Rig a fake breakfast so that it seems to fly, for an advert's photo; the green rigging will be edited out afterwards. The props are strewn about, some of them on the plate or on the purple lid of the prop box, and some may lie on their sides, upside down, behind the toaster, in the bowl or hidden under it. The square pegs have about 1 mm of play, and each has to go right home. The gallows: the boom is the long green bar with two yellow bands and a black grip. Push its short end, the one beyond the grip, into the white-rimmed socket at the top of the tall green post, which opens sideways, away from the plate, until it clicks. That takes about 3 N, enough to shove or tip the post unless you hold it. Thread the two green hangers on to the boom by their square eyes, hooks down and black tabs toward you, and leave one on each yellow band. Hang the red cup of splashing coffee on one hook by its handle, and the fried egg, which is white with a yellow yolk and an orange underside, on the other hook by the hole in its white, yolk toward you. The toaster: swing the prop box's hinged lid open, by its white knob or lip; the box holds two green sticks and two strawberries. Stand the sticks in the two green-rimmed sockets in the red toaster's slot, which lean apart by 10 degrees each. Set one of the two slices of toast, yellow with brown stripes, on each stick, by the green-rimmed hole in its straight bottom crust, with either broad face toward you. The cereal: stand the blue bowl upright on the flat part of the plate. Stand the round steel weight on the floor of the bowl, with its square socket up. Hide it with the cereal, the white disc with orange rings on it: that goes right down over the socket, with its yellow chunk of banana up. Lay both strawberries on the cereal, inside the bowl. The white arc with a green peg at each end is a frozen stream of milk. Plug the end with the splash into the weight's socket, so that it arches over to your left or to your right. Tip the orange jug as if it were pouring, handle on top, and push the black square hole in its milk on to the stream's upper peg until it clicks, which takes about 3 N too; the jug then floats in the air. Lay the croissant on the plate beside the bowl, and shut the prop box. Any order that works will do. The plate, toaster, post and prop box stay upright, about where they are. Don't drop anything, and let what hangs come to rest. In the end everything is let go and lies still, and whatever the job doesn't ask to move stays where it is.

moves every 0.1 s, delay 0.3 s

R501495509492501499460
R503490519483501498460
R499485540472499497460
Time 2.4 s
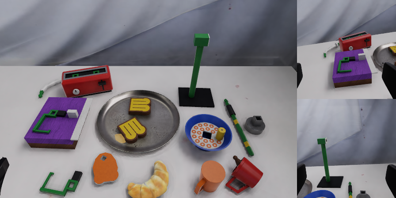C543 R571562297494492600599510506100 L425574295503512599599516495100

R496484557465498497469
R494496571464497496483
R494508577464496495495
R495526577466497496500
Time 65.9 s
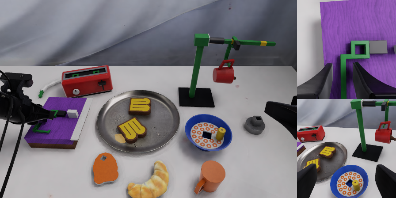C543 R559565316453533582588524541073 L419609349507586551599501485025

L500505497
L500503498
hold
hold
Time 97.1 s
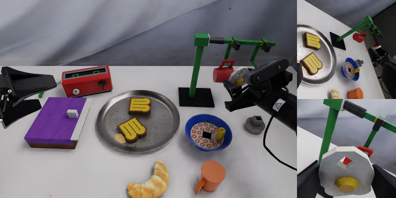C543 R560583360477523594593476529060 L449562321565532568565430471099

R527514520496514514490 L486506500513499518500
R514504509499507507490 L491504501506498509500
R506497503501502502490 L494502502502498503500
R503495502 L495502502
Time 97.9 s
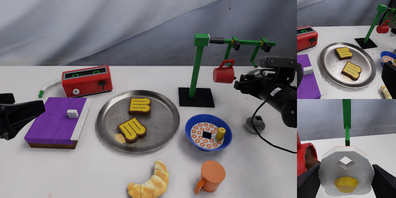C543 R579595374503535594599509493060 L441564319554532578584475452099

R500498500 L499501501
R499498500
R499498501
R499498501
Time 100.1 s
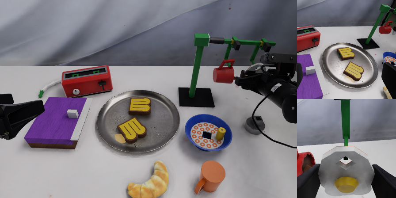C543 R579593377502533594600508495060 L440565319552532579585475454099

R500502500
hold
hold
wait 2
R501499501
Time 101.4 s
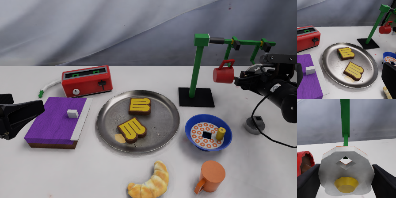C543 R580594378502533594600508495060 L440565319552532579585475454099

R501499509
R501499510
R501500509
R501500508
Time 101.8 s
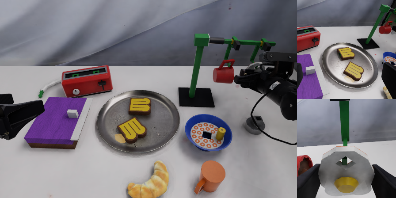C543 R580594380502533594600508495060 L440565319552532579585475454099

R501499507
R501500505
R501501503
R501503501
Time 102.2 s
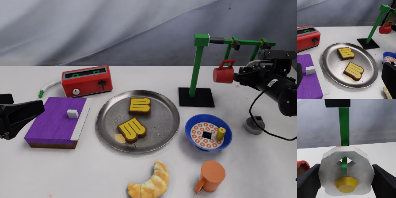C543 R580594382502533594599508494060 L440565319552532579585475454099

R501503501
hold
hold
R501498501
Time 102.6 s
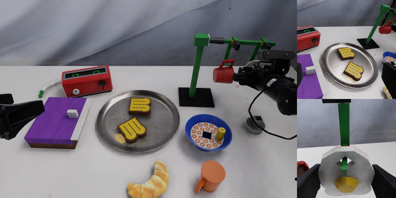C543 R580595383502534594599508494060 L440565319552532579585475454099

R501498501
R500498501
R500498501
hold
hold
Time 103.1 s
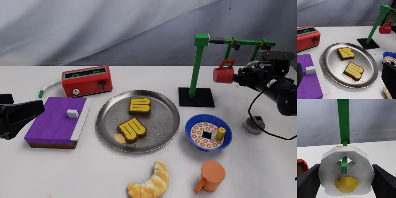C543 R580595383502534594599508494060 L440565319552532579585475454099

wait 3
R500500500499500500516 L500515507492496498460
R500500500499500500516 L501529513484493496460
R499496487499500500513 L503552518473487496460
R499492474 L504569521466482498460
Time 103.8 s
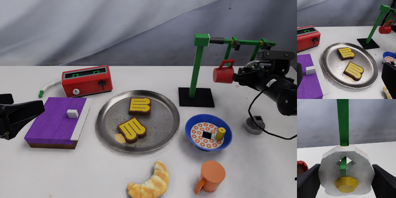C543 R580595383502533594599508495062 L440565320552533579586476454085

R503492466498502499500 L504578517466477504460
R508492465497503499500 L503580514469474510465
R526498461491508496500 L502574509478472518480
R543504456484513493500 L501568506485471524500
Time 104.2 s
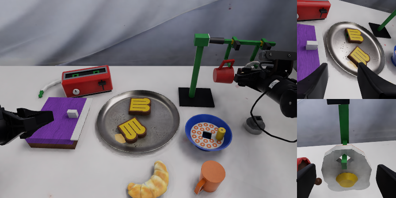C543 R580593378502534594599508494075 L443588325541559570590459482020

R550514441475515494500 L502547505498475525500
R547520427470514497500 L504528507508478523500
R523522416468506505500 L509508509516486519500
R500520411469498512500 L512498509519492515500
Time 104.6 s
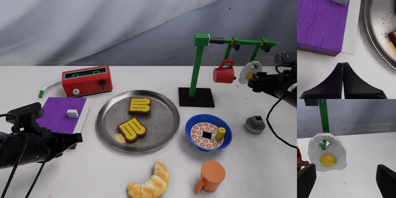C543 R591591365515545588599500483075 L445614324504581558597482518000

R476512422477491516500 L517490507522496512500
R467504447488487515500 L514488507517498507500
R451494454496482519500 L518485506519500506500
R438476461506476520500 L514487506514501503500
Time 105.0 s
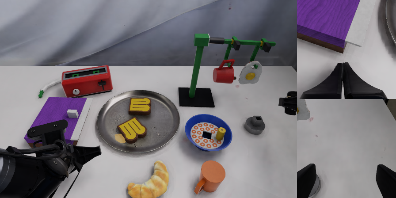C543 R598594338515571569598500479075 L447618324480570568596499529000

R425463463513471522500 L511490506510501501500
R424448471523469518500 L508492506506501500500
R427438476531470515500 L506493506504501500500
R441440481531475511500 L506493506503502500500
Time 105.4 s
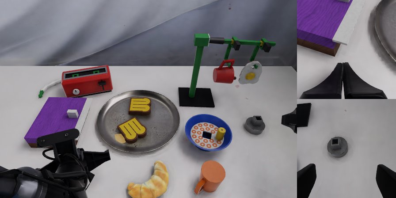C543 R582588325486569571598519501075 L451616325476559577595501530000

R453446484529480508500 L505494505503502500500
R471466490519487505500 L504495504
R483483493510493503500 L503496503
R490493496504496503500 L502497502
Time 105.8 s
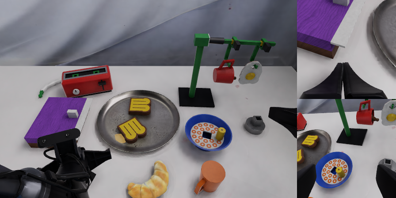C543 R564569319459541581591525534075 L451616325476558578595500530000

R492497497502497503500 L502499501
R493497497501498503500
R493498497501498503500
R494498497501498502500
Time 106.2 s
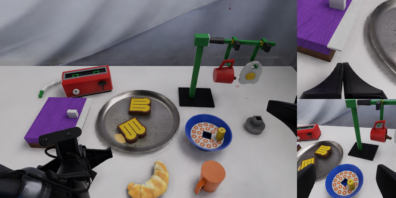C543 R561566318455535582589523539075 L452615326476557579596500529000

R495499498
R497499499
hold
hold
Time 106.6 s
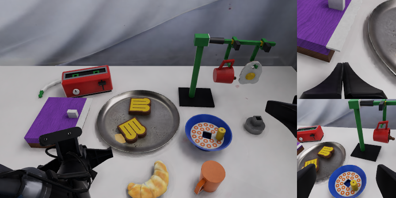C543 R560565317453534582588524541075 L452615326476557579596500529000

L495506509
L491513519500499500500
L488516523
L488517521
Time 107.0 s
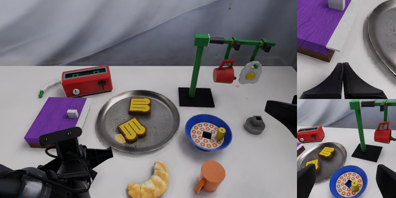C543 R560565317453533582588524541075 L452615327477556579596500528000

L492512513
L496507506
L497503502499499498500
L497501500
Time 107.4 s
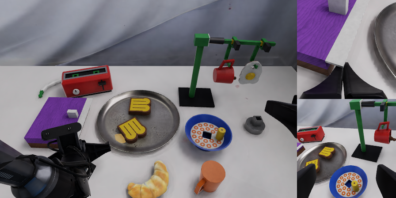C543 R560565317453533582588524541075 L449619334476555580596500529000

L495485500502498496500
L494470499504498494500
L489459499507497493500
L483455499508495492500
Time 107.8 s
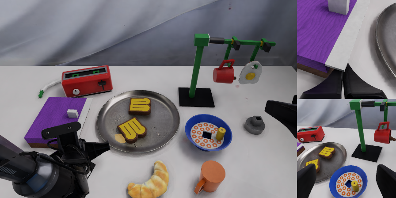C543 R560565317453533582588524541075 L449619334477556580596498529000

L476457499508493492500
L472458499508492493500
L468462499508491493500
L465465499508491494500
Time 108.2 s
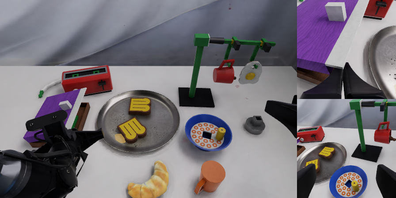C543 R560565317453533582588524541075 L447606335479550584594487531000

L460470499507489495500
L457473499506488495500
L454477500505487496500
L453481500504487497500
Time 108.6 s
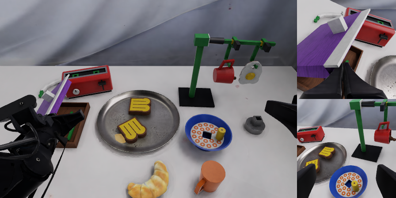C543 R560565317453533582588524541075 L437593335475543587589476538000

L451489499503486498500
L451493500502485498500
L451499500500485499500
L451502501499485499500
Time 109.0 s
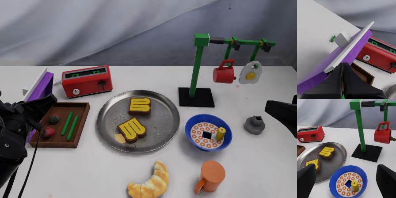C543 R560565317453533582588524541075 L423584336464538585582469548000

L455507502498486499500
L460512503497487500500
L468515502496489500500
L472516501495490500500
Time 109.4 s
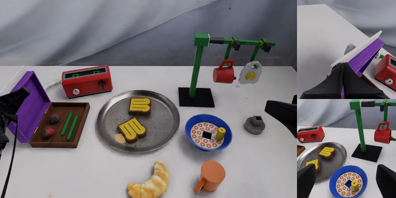C543 R560565317453533582588524541075 L404583336448536577570468563000

L478513501496492500500
L482511500496494500500
L489507499497496499500
L493505498498497499500
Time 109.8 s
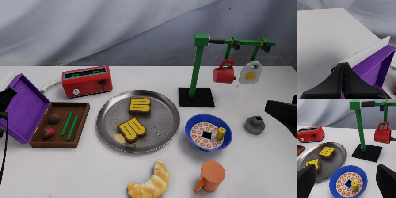C543 R560565317453533582588524541075 L396587337440539570564471571000

L496504498
L497505498
L497505498
L497505498
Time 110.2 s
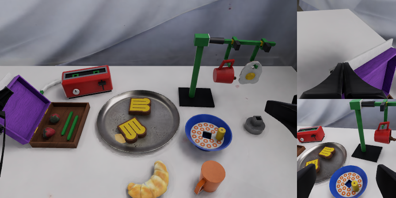C543 R560565317453533582588524541075 L393588338438539568561471573000

L498504498
L499503499
L500502500
hold
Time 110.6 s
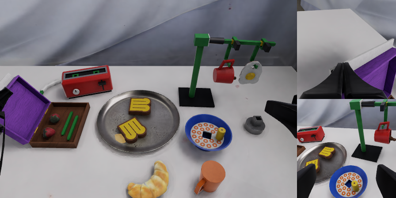C543 R560565317453533582588524541075 L392588337437540566560472575000

hold
hold
hold
hold
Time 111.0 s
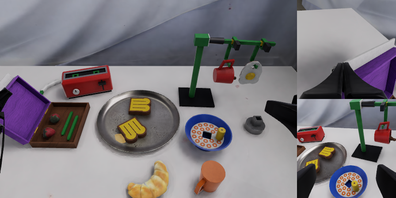C543 R560565317453533582588524541075 L392589337437541566560472575000

hold
L511493495
L521487491
L525485491501501500500
L524484494502502500500
L525486508503506498500
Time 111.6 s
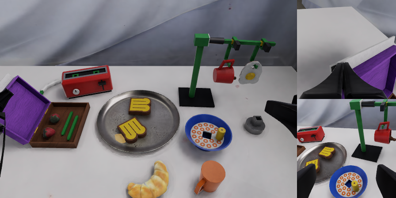C543 R560565317453533582588524541075 L394589337437542566560473575000

L528488520504510496500
L542491538504518492500
L556495551503526489500
L570499556501532488500
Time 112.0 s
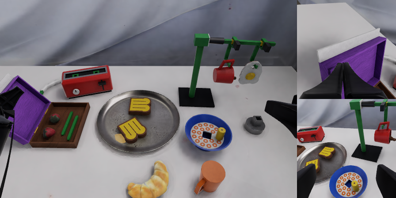C543 R560565317453533582588524541075 L403585337442543569563470572000

L575502555499534488500
L579506547494536489500
L581509540491538490500
L580518526484541493500
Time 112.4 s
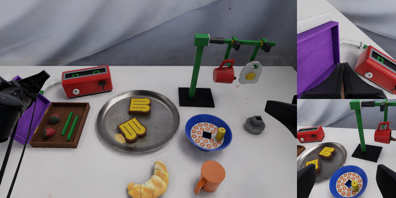C543 R560565317453533582588524541075 L423585355472547584577459549000

L576525515478542496500
L557531501474538501500
L537534490472531505500
L513536481471525511500
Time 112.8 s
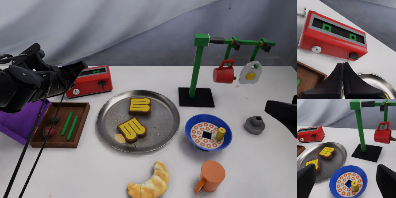C543 R560565317453533582588524541075 L450590367516560578588455517000

L498536476470521515500
L473535470466516522500
L454534466462513528500
L445525468466507528500
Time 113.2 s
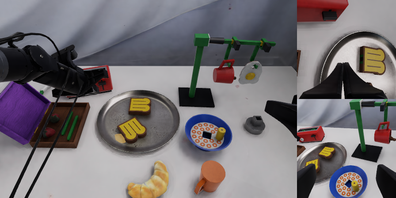C543 R560565317453533582588524541075 L459601364531583546594465500000

L444516472472502526500
L464506482484499516500
L481501491493499509500
L493499497498499503500
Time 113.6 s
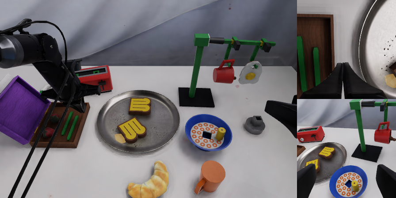C543 R560565317453533582588524541075 L444610354508599508600492496000

L497498499
L498498500
L498499499
L498499499
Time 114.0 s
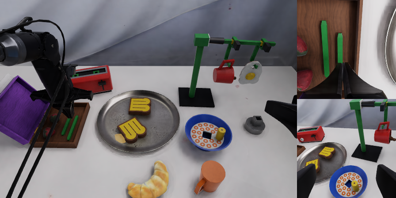C543 R560565317453533582588524541075 L440611352502600503600498497000

hold
hold
hold
hold
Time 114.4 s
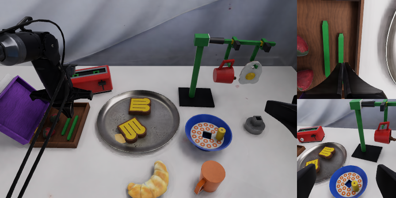C543 R560565317453533582588524541075 L440611352501600503600499497000

L499509499499500501517
L499516499499501501517
L499521499499501501511
L499522499
L500519501
L501516502
